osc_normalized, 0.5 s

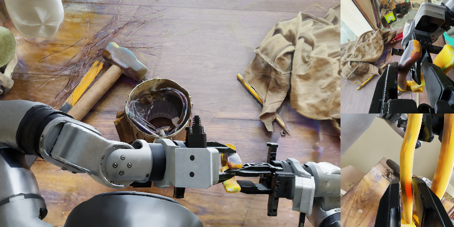R 162 -104 146, -12 97 22, 84 -2 54, 14. L 169 -93 206, 19 -88 -44, -94 -3 -34, 26. Camera 4 -24 754, 39 3 -92, 9 -100 0

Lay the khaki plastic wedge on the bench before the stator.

[0.020, 0.002, -0.016, -0.003, 0.135, -0.004, 1.00, 0.123, -0.019, -0.023, 0.097, 0.268, 0.015, 0.36]
